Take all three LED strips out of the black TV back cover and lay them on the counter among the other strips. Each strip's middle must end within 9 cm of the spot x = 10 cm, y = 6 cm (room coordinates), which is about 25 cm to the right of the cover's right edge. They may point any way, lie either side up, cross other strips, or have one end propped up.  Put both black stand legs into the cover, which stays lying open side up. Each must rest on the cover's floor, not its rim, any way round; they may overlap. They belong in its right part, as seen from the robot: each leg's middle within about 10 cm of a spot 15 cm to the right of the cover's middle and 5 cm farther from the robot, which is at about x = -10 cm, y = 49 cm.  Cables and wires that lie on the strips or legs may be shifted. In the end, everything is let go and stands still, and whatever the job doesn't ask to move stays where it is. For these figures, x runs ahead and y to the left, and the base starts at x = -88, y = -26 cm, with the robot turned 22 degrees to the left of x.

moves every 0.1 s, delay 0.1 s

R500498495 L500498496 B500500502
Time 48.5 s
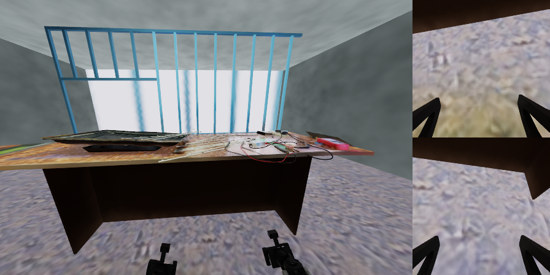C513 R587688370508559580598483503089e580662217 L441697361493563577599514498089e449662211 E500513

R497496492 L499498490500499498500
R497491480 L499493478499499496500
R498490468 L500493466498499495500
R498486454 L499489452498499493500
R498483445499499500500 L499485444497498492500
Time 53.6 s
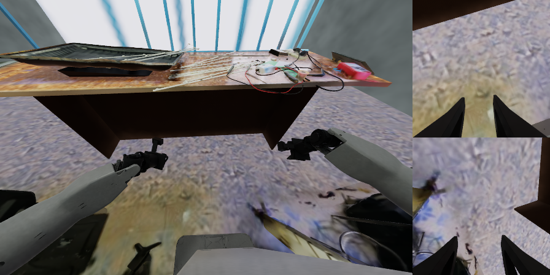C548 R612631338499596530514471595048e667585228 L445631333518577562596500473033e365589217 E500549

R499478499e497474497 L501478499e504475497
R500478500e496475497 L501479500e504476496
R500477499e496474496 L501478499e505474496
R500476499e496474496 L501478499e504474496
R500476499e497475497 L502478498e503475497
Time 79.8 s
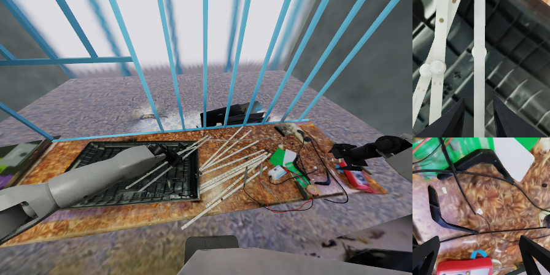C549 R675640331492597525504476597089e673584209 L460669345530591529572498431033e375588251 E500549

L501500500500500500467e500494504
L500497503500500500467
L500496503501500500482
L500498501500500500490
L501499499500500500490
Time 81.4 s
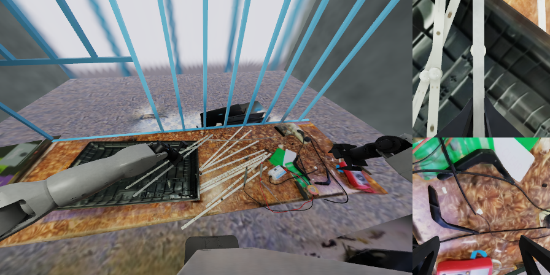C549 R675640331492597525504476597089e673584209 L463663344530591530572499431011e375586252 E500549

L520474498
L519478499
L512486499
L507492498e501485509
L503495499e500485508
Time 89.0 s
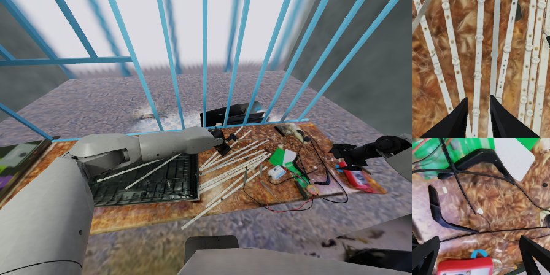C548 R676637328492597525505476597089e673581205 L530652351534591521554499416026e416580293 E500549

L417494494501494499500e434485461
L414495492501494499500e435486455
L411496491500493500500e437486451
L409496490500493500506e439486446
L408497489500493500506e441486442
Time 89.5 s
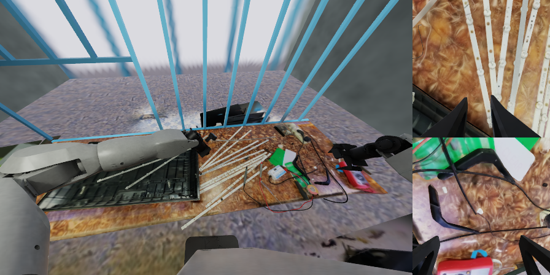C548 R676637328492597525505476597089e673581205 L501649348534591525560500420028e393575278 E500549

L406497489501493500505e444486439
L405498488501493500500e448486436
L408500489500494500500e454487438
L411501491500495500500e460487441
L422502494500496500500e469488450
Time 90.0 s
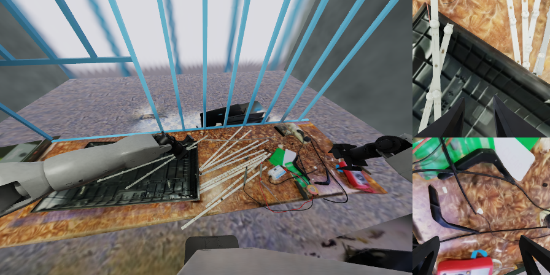C548 R676637328492597525505476597089e673581206 L469649343532591527565500424033e376571258 E500549

L433503496e477490459
L454503498
L471501500
L487498500
L490497502
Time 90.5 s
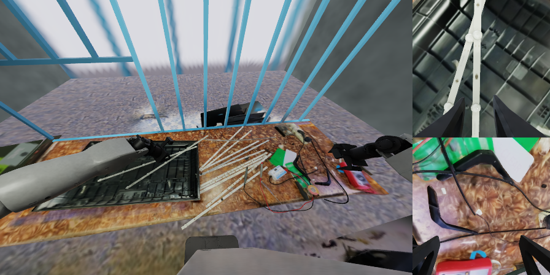C549 R675640332492597525504476597089e673584209 L443655343530591528568500427033e367571244 E500549

L495497502
L498497501e499502497
L499497501
hold
L499501498
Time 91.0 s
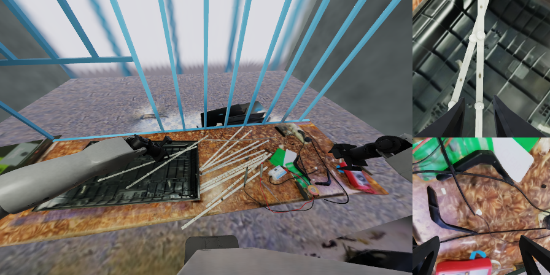C549 R675640331492597525504476597089e673584209 L443654344531590529568500427033e367572243 E500549

hold
L500498501
L500497501
L500498501
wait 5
L501502501
L501506502
L503514504500501500500
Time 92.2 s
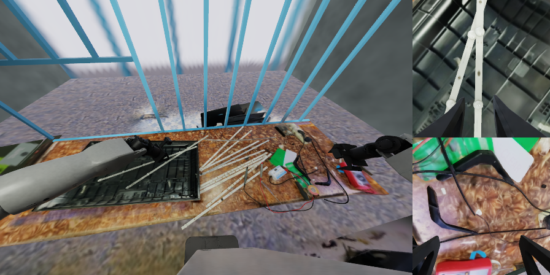C549 R675640331492597525504476597089e673584209 L442655343531591529568500427033e367572243 E500549

L507521506501502499500
L508525505
L506526501499502500500
L504521500
L503517501e505513501
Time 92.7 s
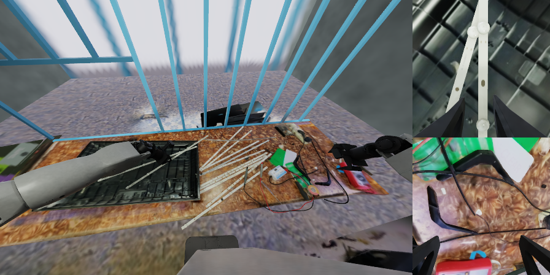C549 R675640331492597525504476597089e673584209 L443666346531590529567500426033e369576247 E500549

L503511501e504511499
L502511497
L502507496
L502500499
L502498500500500499467
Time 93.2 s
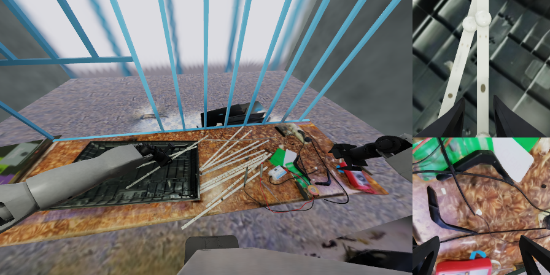C549 R675640331492597525504476597089e673584209 L443670346531591528567500425033e370580247 E500549

L502498500500500499467
L502499500500500500481
L501499500500500500490
L501499500500500500490
L501499500500500500490
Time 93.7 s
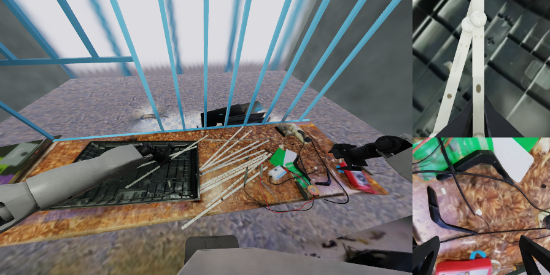C549 R675640331492597525504476597089e673584209 L443670346532590529567500425011e370580247 E500549

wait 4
L501494500
L502490499
L507481498
L514472497
L519467498
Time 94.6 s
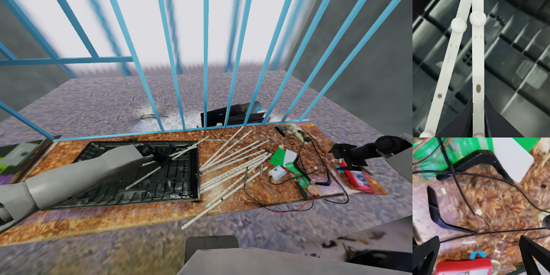C549 R675640331492597525504476597089e673584209 L446669343531591526566499425011e370580247 E500549

L521467500
L519472500
L516478498
L510485499
L507488500
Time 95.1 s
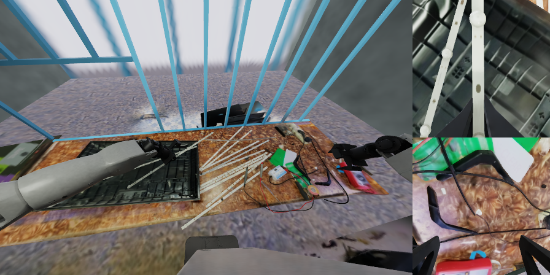C549 R675640331492597525504476597089e673584209 L454658342531591527567499425011e370578248 E500549

L503492502e500491504
L501493502e499491503
L500491505
L501491505
L501495502
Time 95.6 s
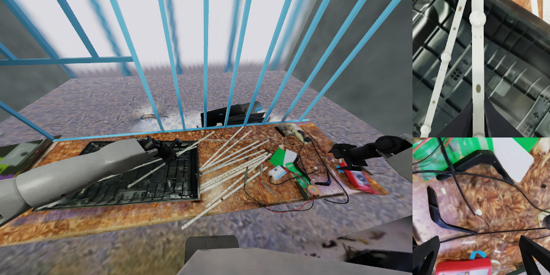C549 R675640331492597525504476597089e673584209 L455656342531591527567499425011e370576249 E500549

L500496502
L500497501
L500497501
L500497501
L500497501
L500498500
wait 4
L505498501
L510498501
L523498501500502500490
L534499500500503500490
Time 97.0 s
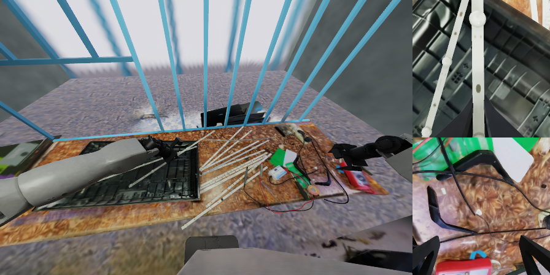C549 R675640331492597525504476597089e673584209 L457655343531591528567500426011e372577251 E500549

L550499500499504499490
L560499501499505499490
L567499502500505499490e532510541
L570500501499505499490e536508543
L569500500499506500490
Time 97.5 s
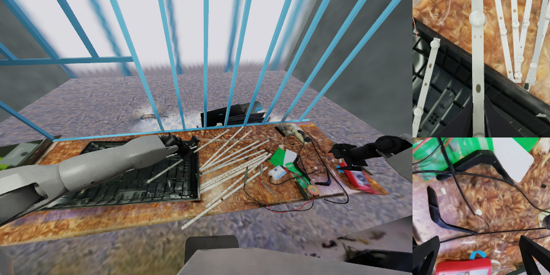C549 R675640331492597525504476597089e673584209 L483655345533590527562500422011e382583265 E500549

L569494506501505500490
L570494506500505500490
L570499501499505500490e549502540
L571500501499505500490e552497540
L573496504500505500490
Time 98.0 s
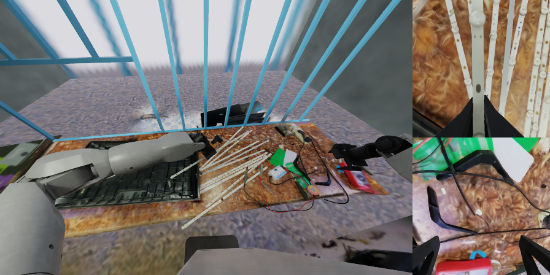C549 R675640331492597525504476597089e673584209 L514655348535591523557499418011e402588284 E500549

L575494507501505499490e559498535
L577496505501505499490e563496533
L574504504501505500490e565497529
L573513503500505500490e567502524
L555527501500504500490e554509514
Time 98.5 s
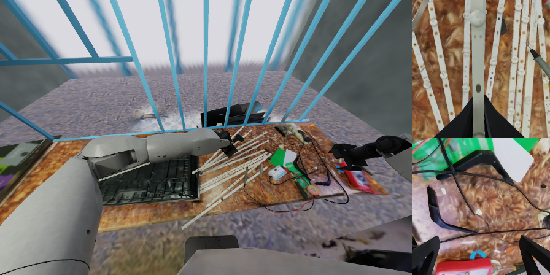C549 R675640331492597525504476597089e673584209 L543655352537590522551500414011e424588298 E500549

L538539499500503500490e541515505
L516539498
L501536497
L495530499
L498522500
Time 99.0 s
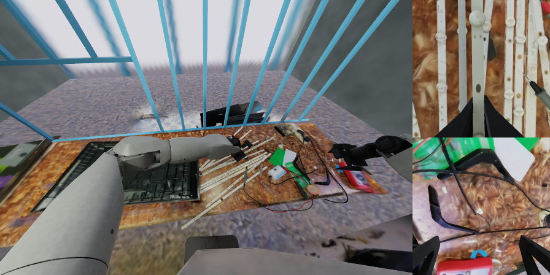C548 R676637328492597525505476597089e673581205 L557667350538590521548501412011e440589300 E500549

L501514498e504513494
L503509497e504512494
L502507496
L500504497
L500502498499500501514
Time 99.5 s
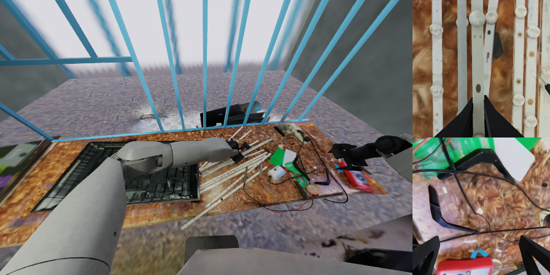C548 R676637328492597525505476597089e673581205 L557672351538590522548501412011e441593298 E500549

L500501498499500501513
L500501498499500500510
L500501498
L499501498
hold
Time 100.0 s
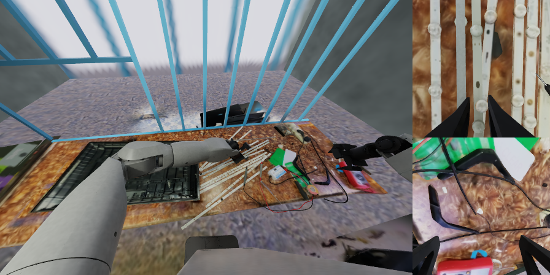C548 R676637328492597525505476597089e673581205 L557672351538590522548501412021e441593298 E500549

hold
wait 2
L500493500
L500488500
L500474501
L500461501
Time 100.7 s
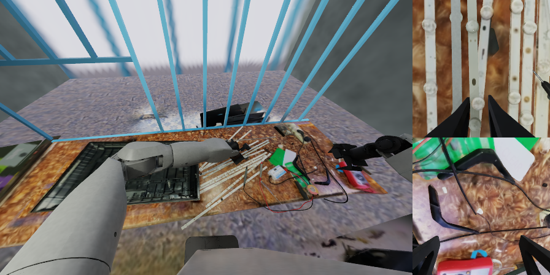C548 R676637328492597525505476597089e673581205 L557672349537591520548499412021e440593298 E500549

L488449503
L475442505
L450458506502500501500
L433477506502501501500e441467491
L422493505501500501505e436469484
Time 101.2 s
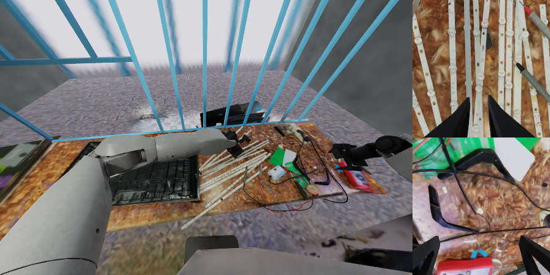C548 R676637328492597525505476597089e673581205 L548651348539590519546499411021e428585297 E500549

L419496504501500501505e436475477
L420494504501500500505e438480470
L419496501e439482465
L415499500500500500500e440485460
L412496502e441485456
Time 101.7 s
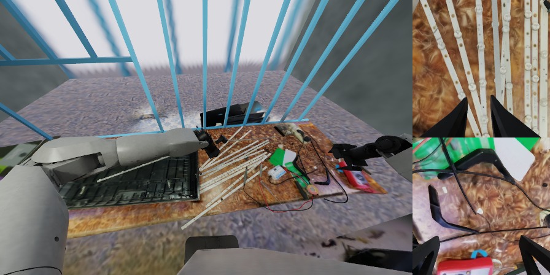C548 R676637328492597525505476597089e673581205 L515652346538591518545498411027e402576286 E500549

L410496502501500500500e444486452
L410496500e447488449
L408498499501501500506e451489447
L407498499501500501506e455490446
L407499499501500501505e460491446
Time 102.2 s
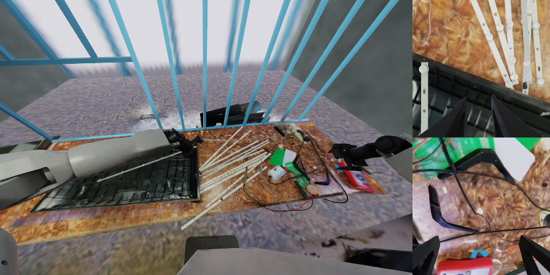C548 R676637328492597525505476597089e673581205 L481650346539590518543500410030e382571267 E500549

L408502496e465492448
L415504496e471493453
L422504498
L438505498
L452502499
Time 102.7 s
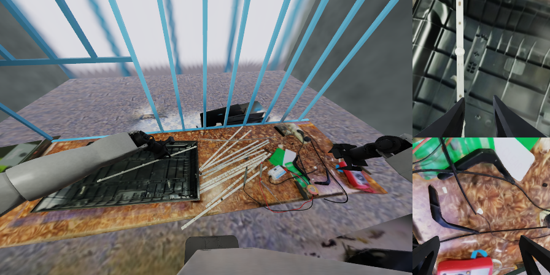C548 R676637328492597525505476597089e673581206 L443651344538590519543500410033e369568247 E500549

L466502499e494502483
L471501499e495503486
L480503498
L486504497
L493502497
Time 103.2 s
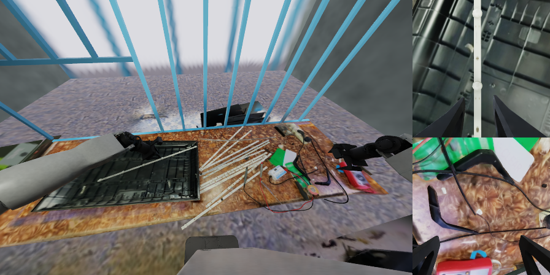C549 R675640331492597525504476597089e673584209 L428656346539590519544501410033e366572241 E500549

L499498500
L500498501
L501498500
L500498500
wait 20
L499502500500501500500
L497505500
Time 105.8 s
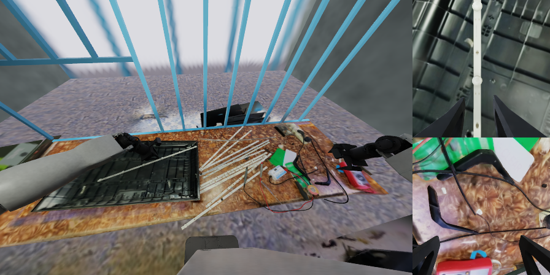C549 R675640331492597525504476597089e673584209 L427656345539590519543500410033e366572241 E500549

L493513499
L490521498
L492526497
L495526498
L499521499
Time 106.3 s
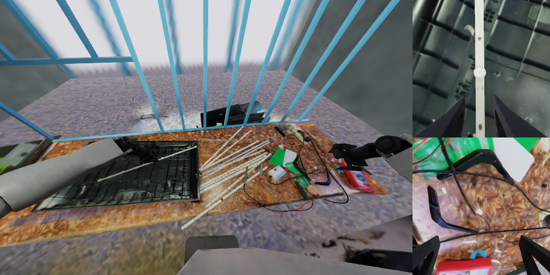C549 R675640331492597525504476597089e673584209 L423664345539590519543500410033e366573241 E500549

L500518499e504511502
L500513500e503510501
L500512497
L500507497
L501503499
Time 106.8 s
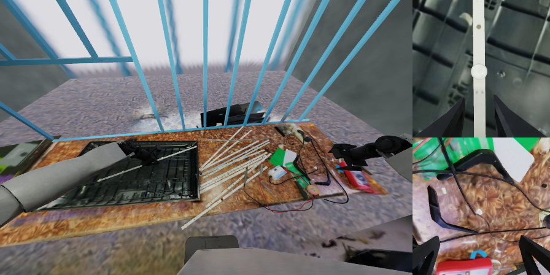C549 R675640331492597525504476597089e673584209 L423671345539590519543500410033e368577241 E500549

L501501500499500500467
L501501500499500500467
L501501499500500500481
L501501498499500500490
L500501498499500500490
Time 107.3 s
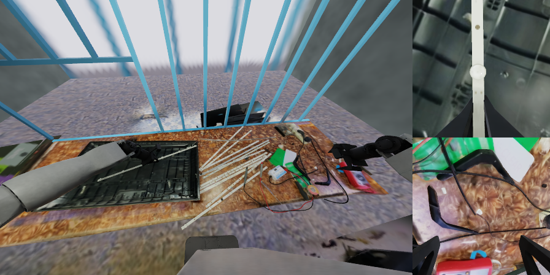C549 R675640331492597525504476597089e673584209 L422671346539590519543500410011e368577242 E500549

L501501498500500500490
L501501498
hold
L500501498
hold
L501495498
L503490498
L515481496
L526473496
L540468496
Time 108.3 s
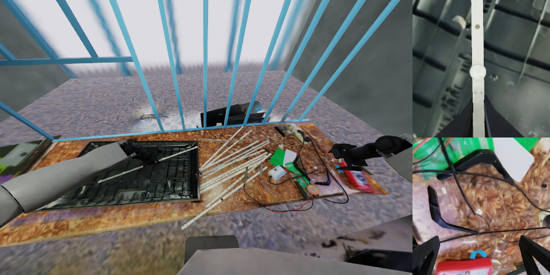C549 R675640331492597525504476597089e673584209 L426670342538591516543498410011e368577242 E500549

L548468496
L548468499
L544470500
L534475501
L527479501
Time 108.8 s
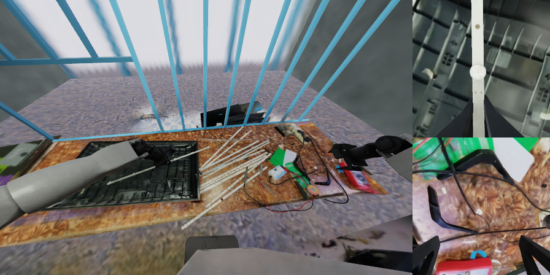C549 R675640331492597525504476597089e673584209 L448661337538591515542498410011e368577244 E500549

L517482504
L510485506
L504487507
L500488508
L500488508
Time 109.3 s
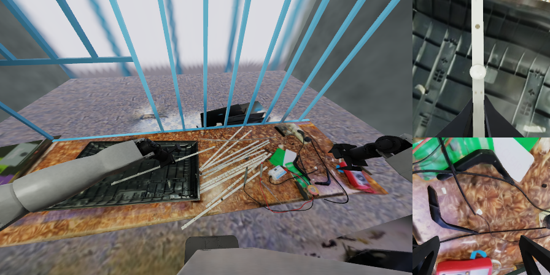C549 R675640331492597525504476597089e673584209 L454659336538591515542497409011e369578246 E500549

L500489508
L499489508
L499489508
L499491506
L500495503
L500498500
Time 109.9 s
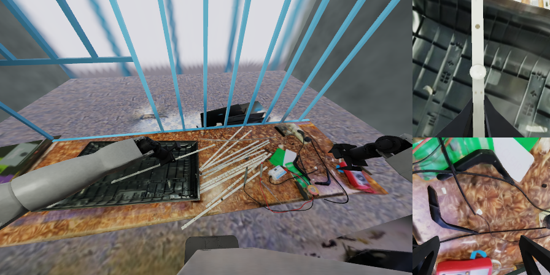C549 R675640331492597525504476597089e673584209 L454656338539591517543499409011e370578246 E500549

L500498500
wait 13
L504498500
L509498501
L522498502
L535499502
L551499502499500499490
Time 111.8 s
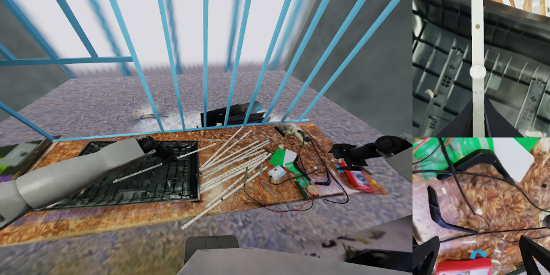C549 R675640332492597525504476597089e673584209 L458656339537591518544500410011e372579249 E500549

L561499503
L568499504
L570502501499501499490
L571502500e539516539
L570502502499500500490e540502544
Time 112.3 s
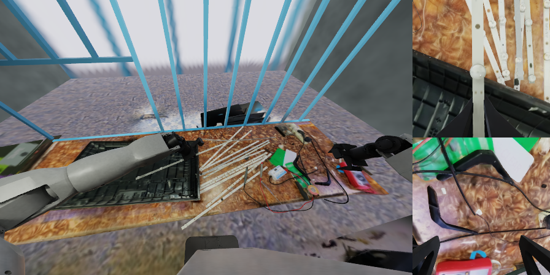C549 R675640331492597525504476597089e673584209 L488654344538590520545500411011e384588265 E500549

L569500503
L570491511502500500490
L571489513
L572494508e554493541
L573498504500500500490e558495538
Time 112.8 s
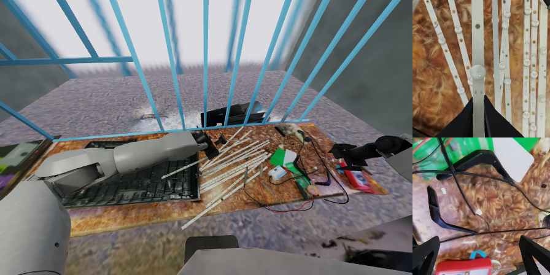C549 R675640331492597525504476597089e673584209 L518654347537591520547500412011e404589285 E500549

L576497505e563497535
L579496507e567500531
L581497507501500499490e572501527
L580506506e574503523
L580513505500499499490e576504518
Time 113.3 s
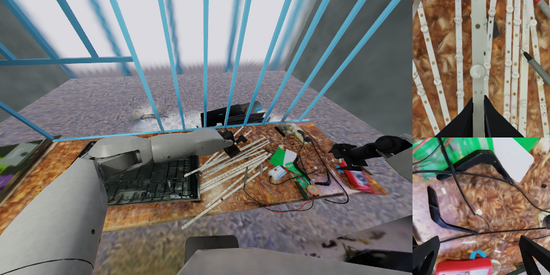C549 R675640331492597525504476597089e673584209 L547655351537591520548500412011e428589299 E500549

L561529503e562508510
L544541501e549513503
L523541499e530515498
L507536497
L497530498
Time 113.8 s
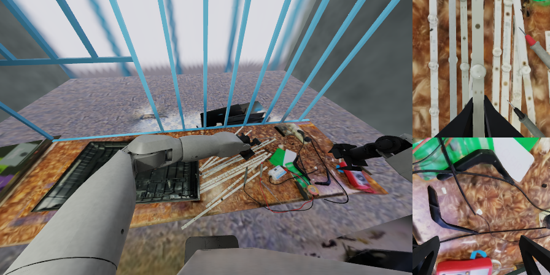C549 R675640331492597525504476597089e673584209 L568667354538590521548500412011e450593304 E500549

L497524501
L500515499
L502509498
L502504498e502507496
L502502498e501506496
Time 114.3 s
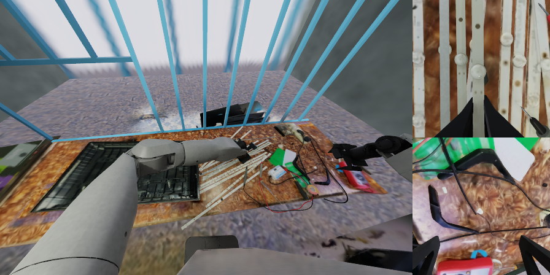C548 R676637328492597525505476597089e673581205 L567673351537591521548500412011e451593300 E500549

L501503497499500500514
L499503498500500501513
L499502499500500500511
hold
hold
